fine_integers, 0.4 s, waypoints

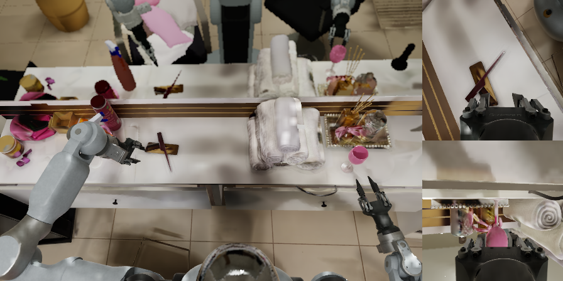R 384 -448 72, 97 25 -1, -25 97 1, 42. L 470 352 102, 25 -26 -93, -81 47 -35, 44. Camera 5 2 1155, 45 8 -89, 3 -100 -7
38417,-44771,7168,-1939,15749,2002,4154,46967,35245,10241,-14781,26159,-5465,4411

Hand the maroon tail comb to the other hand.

38508,-44686,7568,-1975,15666,2003,4216,52727,31313,8871,-7683,28687,-1340,4391
